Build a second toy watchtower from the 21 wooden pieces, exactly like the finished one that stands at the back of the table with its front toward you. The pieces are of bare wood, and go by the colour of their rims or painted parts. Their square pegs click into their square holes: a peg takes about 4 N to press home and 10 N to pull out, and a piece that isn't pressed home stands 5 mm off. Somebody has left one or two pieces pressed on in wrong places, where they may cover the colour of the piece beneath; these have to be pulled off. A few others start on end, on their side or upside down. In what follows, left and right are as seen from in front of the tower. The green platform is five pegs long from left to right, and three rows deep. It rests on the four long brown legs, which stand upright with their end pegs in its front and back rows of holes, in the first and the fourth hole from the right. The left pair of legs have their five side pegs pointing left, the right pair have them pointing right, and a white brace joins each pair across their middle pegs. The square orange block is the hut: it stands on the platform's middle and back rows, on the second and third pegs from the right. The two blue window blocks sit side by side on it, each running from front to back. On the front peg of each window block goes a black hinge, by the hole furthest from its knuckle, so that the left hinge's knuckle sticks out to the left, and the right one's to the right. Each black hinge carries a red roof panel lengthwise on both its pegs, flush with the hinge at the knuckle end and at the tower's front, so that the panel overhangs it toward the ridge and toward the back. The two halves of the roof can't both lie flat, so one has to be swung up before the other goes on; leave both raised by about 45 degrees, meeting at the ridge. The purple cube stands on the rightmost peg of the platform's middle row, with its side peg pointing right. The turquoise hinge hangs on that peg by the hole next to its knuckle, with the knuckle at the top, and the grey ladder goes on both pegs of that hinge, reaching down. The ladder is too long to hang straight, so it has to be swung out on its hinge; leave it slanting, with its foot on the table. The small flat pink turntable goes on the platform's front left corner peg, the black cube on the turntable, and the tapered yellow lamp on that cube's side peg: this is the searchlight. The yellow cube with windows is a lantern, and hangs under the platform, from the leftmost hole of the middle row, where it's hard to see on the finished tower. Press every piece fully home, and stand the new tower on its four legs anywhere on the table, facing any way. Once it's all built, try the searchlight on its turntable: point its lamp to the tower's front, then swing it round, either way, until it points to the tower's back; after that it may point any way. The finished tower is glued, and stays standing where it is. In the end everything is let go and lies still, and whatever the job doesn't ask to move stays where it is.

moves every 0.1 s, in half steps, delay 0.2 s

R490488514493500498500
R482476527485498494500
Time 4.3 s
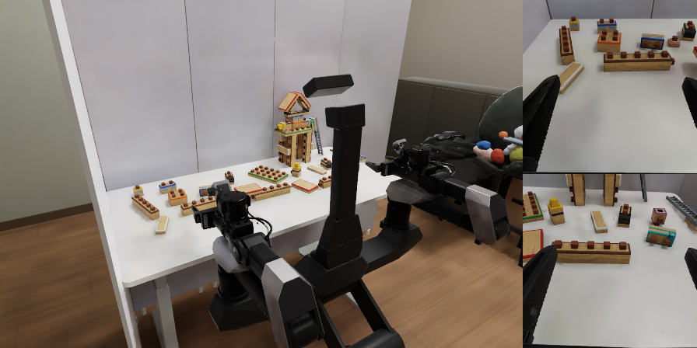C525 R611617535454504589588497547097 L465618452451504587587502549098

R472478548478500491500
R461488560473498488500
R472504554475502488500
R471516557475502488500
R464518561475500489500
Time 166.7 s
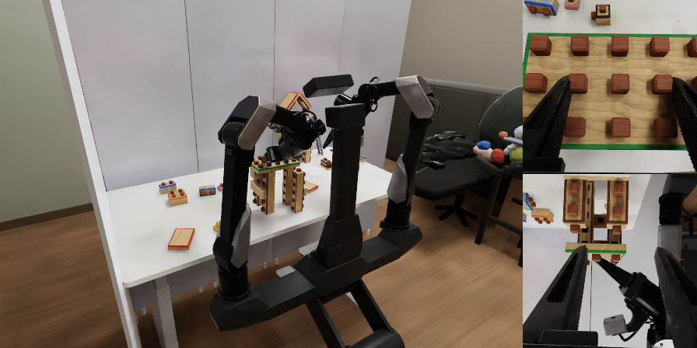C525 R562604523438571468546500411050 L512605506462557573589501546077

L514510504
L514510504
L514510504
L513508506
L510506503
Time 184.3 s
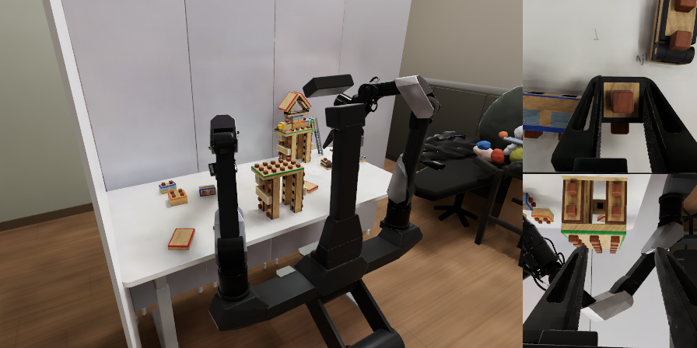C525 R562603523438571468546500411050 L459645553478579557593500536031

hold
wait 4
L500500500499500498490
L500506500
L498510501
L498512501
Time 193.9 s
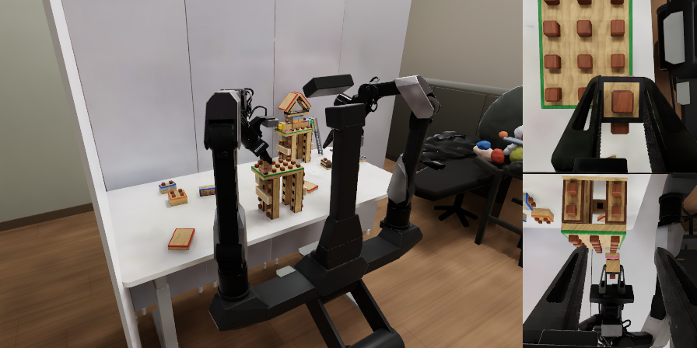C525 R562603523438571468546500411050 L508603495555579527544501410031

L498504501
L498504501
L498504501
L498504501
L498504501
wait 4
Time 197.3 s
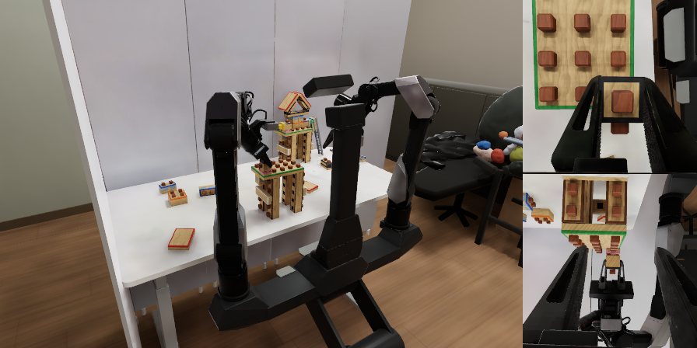C525 R562603523438571468546500411050 L508606495554580526545499411031

R472492503524470509508 L504502499502500499521
R471494501523470507500 L502502499502500499521
R470496500522470507500 L502502499502502499518
R470496500522468509500
R470498500522470507500 L489476493
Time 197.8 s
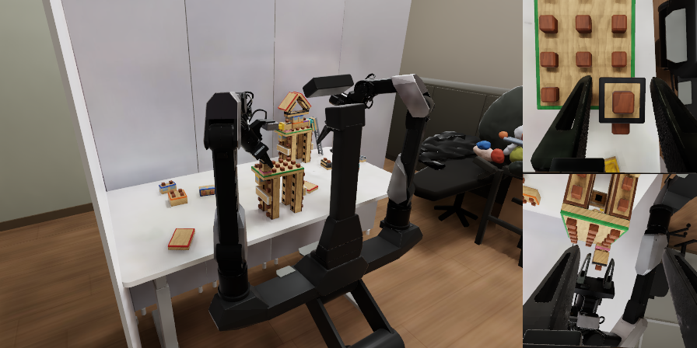C525 R558601524438572469562520424062 L508605495554580527545500411049

R470498500522472507500 L476448487
R480500496514480504500 L479450494
R480498496514478504500 L471472483498494505510
R475498496519472506500 L462488462491494511510
R473498496520474508500 L454508452489492517509
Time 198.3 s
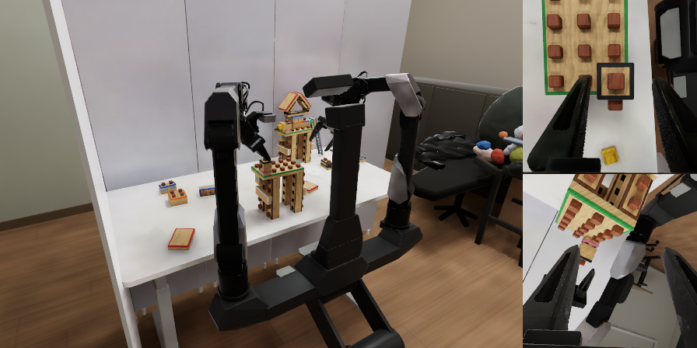C525 R552599524440574468575537445062 L505598492554580526544500410052

R477500495516478505500 L457524449489490517500
R479500494516478505500 L460536444487490517500
R477498495515478506500 L458544447484490520500
R477500493515478506500 L458548451484490520500
R477502495515478506500 L462548456485490518500
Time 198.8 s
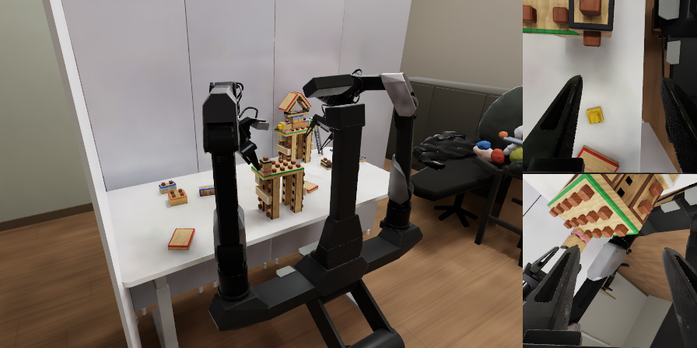C525 R547598524442575469581550468062 L495603481540589521550498413063

R478502493515478506500 L461554465485490518500
R478502493516478505500 L459558472484490520500
R478500493515480506500 L462558475486490520500
R478500493514480504500 L463560485485490518500
R480502492515478506500 L463566491485490518500
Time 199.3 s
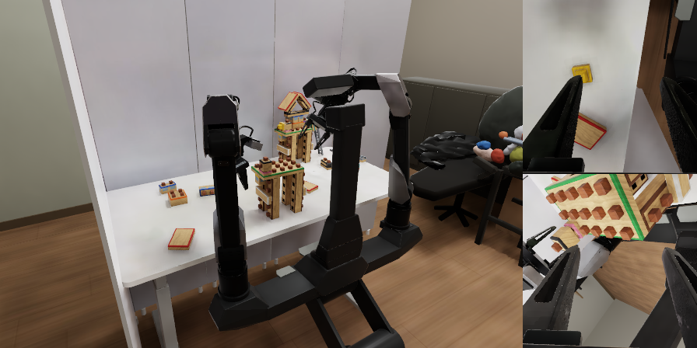C525 R542597523442576469581558491062 L485615473522597513557498418063

R478502491515478506500 L463568496485490518500
R478502491515478506500 L465572502482490517500
R477500489515478506500 L467572507482490517500
R480502490515478506500 L467572509484490516500
R479502488515478506500 L468572511484490516500
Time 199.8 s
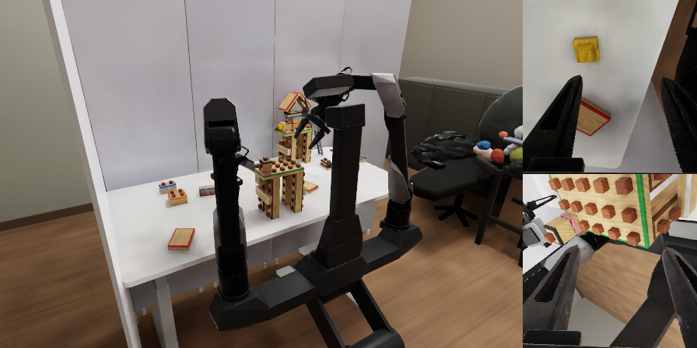C525 R538596522443577470577562513062 L476630472505600503563499422063

R479504488515478506500 L468572513485490518500
R479504488515478506500 L469572515484492516500
R476504487517474507500 L484546508490496508500
R471502484520470508500 L496520499494498502500
R468502481522468507500 L499502496
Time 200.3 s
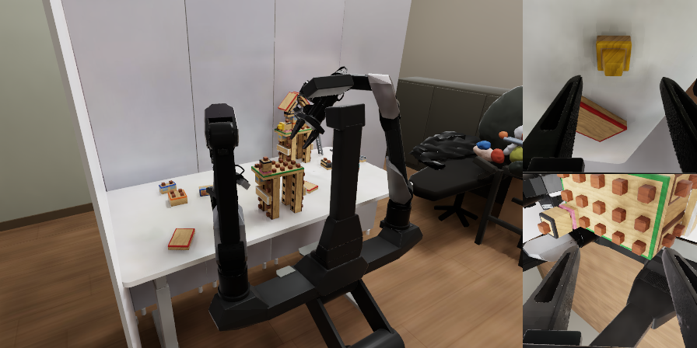C525 R533596520444577470568564536062 L469646476491599492568500427063

R468504479522468509500
R469508477522468509500
R471506476522468509500
R469504477522468509500
R469504477520468510500
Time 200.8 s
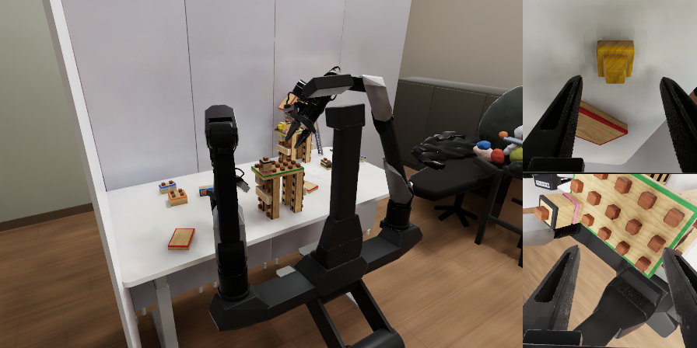C525 R527596516445578471549559565062 L468647476491599491568499427063

R470508474520468508500
R472510474522468507500
R472508474522466509500
R473508471522466509500
R473510471522468509500
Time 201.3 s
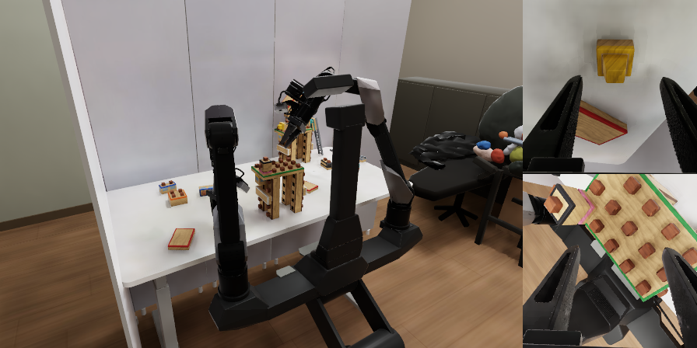C525 R520595512445578471523547585062 L468647476491599491569499427063

R473510469520468510500
R474510469520468510500
R474508469522468509500
R476508468522468509500
R476510466520468510500
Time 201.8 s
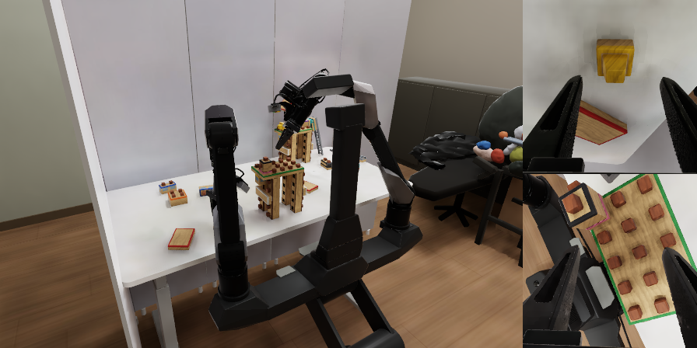C525 R514596506445579472493529595062 L468647476491599491569499427063

R478512467520470508500
R481510470517474507500
R485510474512480504500
R490510484507488502500
R491508486507490502500
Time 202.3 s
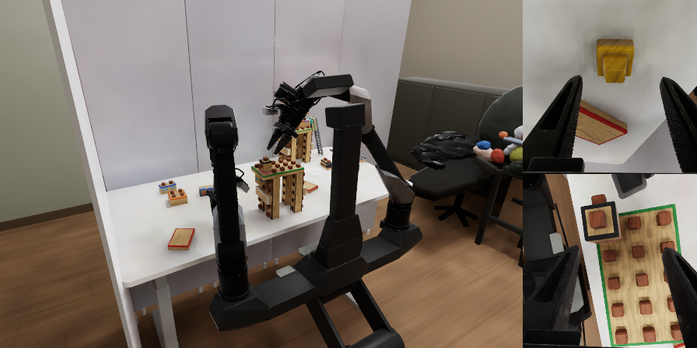C525 R510596500444578472468511594062 L468647476491599491569499427063

R493506486510488503500
R492506482510484505500
R492508482510484503500
R491504486508488504500
R494506489504494501500
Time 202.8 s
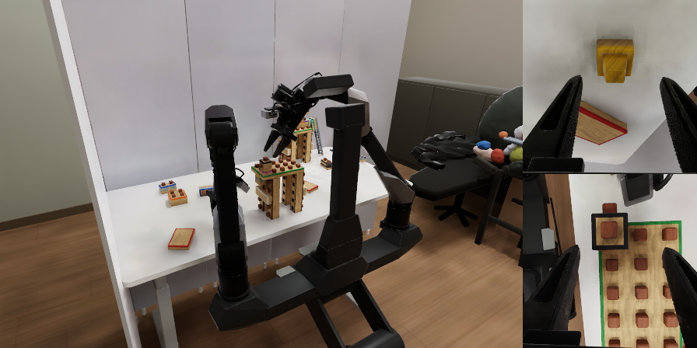C525 R508597497445579472458503591062 L468647476491599491569499427063

R497506492
R499504496
R499504496
R499506498
R499504498
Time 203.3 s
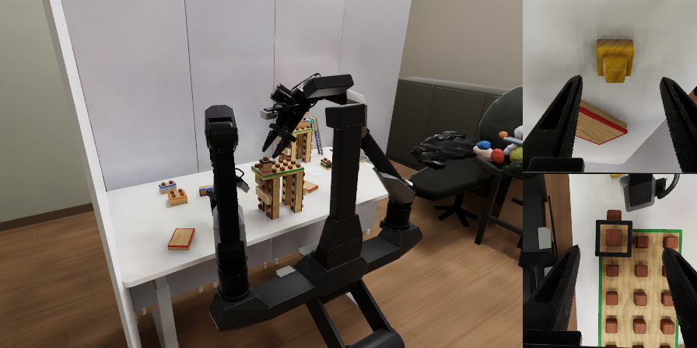C525 R507597496445579472455500589062 L468647476491599491569499427063

hold
hold
hold
hold
hold
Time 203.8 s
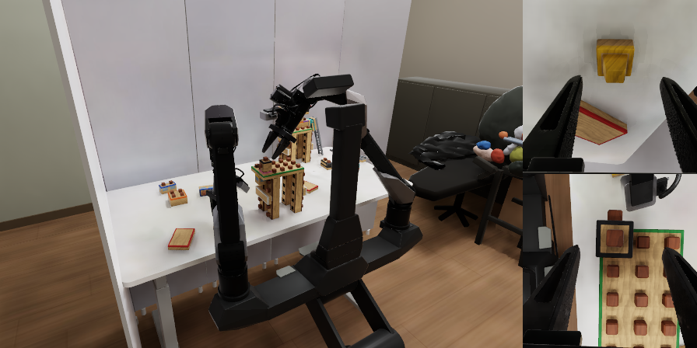C525 R507598496445579472455500589062 L468647476491599491569499427063

R501514496
R499526492
R508524491
R506508494
R501502497
R499506498
R499510498
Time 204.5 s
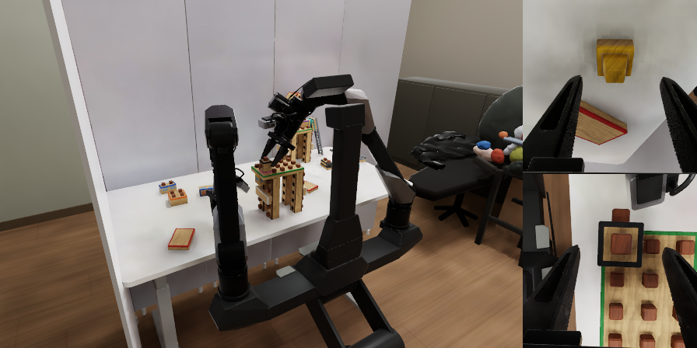C525 R506604494446580472454500589062 L468647476491599491569499427063

R499506498
R499504496
R497504497
R499504498501500502460
R500500500501502502460
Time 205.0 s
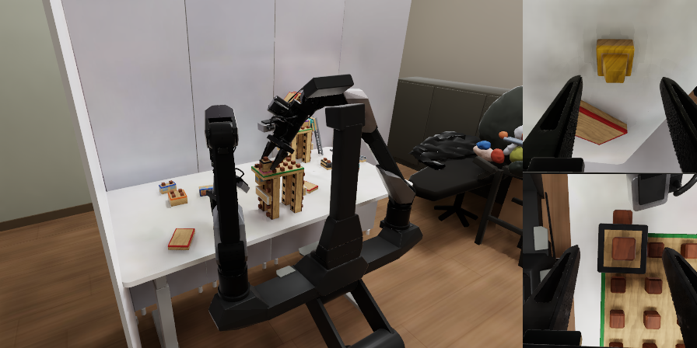C525 R506607494446579472454500589062 L468647476491599491569499427063

R502494499500502500460
R502492499498500501468
R500494500499500503469
R499494503499500503469
R500494500
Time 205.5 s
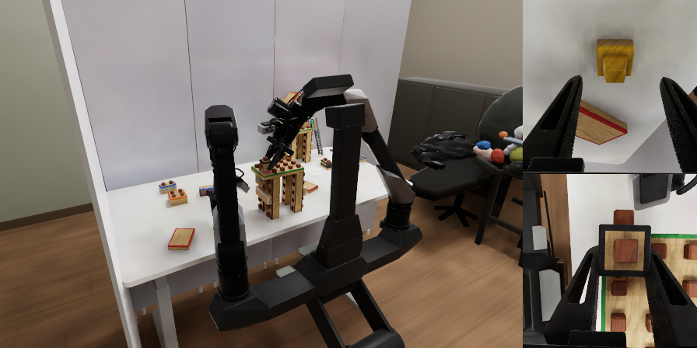C525 R506608494446580473455500589031 L468647476491599491569499427063

R501494502
R500496500
R500496500
R499496498
R499496498
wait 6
L496516501
L492532503500502500500
L494538500
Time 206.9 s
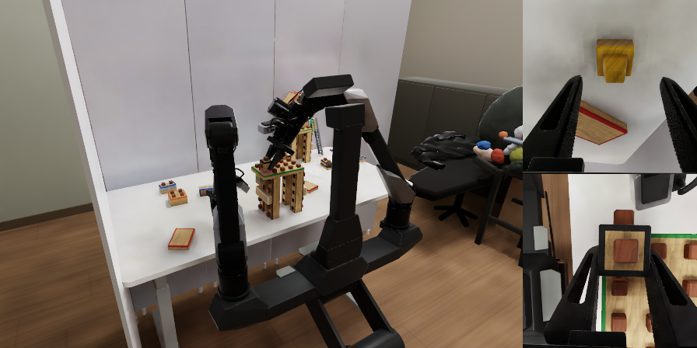C525 R506607493446580472454500589031 L468648476491599491569500427063

L496540495
L498532494
L498524494
L499512498498502501460
L499506498498502501460
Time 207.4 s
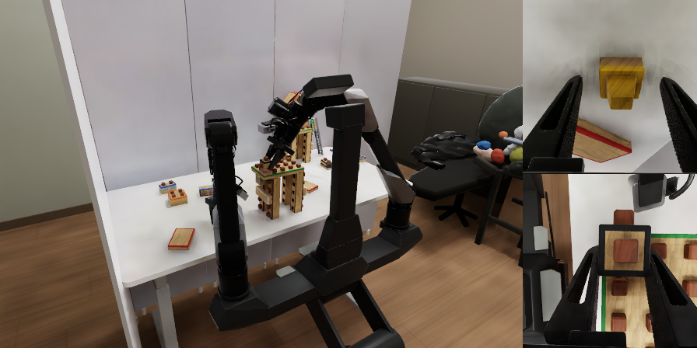C525 R506607493446580472454500589031 L467655476491599491569500427063

L500502500500500500460
L501502502500500500469
L501502502500502500470
L501502502500502500470
L500502500500500500470
